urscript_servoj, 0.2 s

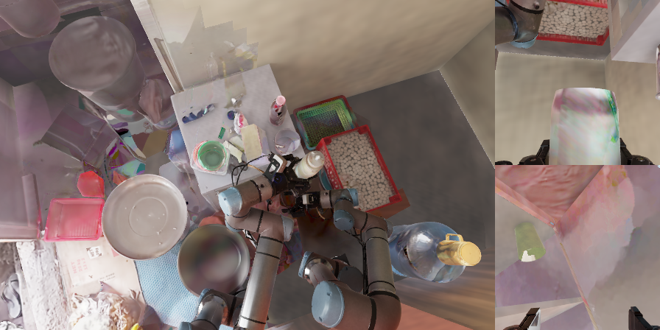R joints 52 -102 139 -90 -31 -105, 396 -75 366, 28 87 -41, -81 44 39, 87. L joints 57 -95 101 -161 -135 19, 439 -134 753, 14 -95 -29, 99 15 0, 64. Camera 266 142 1705, 25 -9 -96, -31 -95 0
servoj([0.9128, -1.7751, 2.4266, -1.5745, -0.5495, -1.8402]) # right
rq_move(1) # right
servoj([0.9901, -1.6610, 1.7654, -2.8120, -2.3584, 0.3298]) # left
rq_move(69) # left

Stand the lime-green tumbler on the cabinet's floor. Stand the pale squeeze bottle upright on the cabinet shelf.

servoj([0.8853, -1.7852, 2.3594, -1.4121, -0.5694, -1.9405]) # right
rq_move(0) # right
rq_move(185) # left
